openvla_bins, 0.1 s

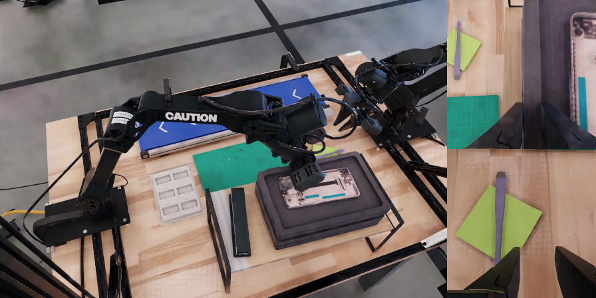R 353 -70 1051, -54 63 56, -31 -76 56, 22. L 195 30 802, 59 35 72, 24 78 -58, 11. Camera 894, 0 -60 -80

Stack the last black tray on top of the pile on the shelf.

128 128 128 128 128 128 75 128 129 130 128 128 128 0
